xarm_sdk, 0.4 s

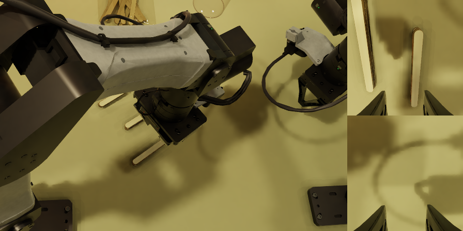R 195 -221 73, -1 -1 -100, 57 -82 0, 39. L 138 67 61, -1 2 -100, -81 -58 0, 37. Camera -112 201 711, 38 -22 -90, -9 -98 20
right.set_servo_cartesian([195.3, -220.7, 73.3, 180.0, 0.7, 35.1])
right.set_gripper_position(335)
left.set_servo_cartesian([138.5, 66.7, 60.7, -179.8, 1.4, -54.5])
left.set_gripper_position(317)

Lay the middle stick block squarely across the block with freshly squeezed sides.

right.set_servo_cartesian([195.4, -220.7, 73.3, 180.0, 0.7, 35.1])
right.set_gripper_position(346)
left.set_servo_cartesian([190.7, 70.8, 65.1, -180.1, 0.7, -58.2])
left.set_gripper_position(309)
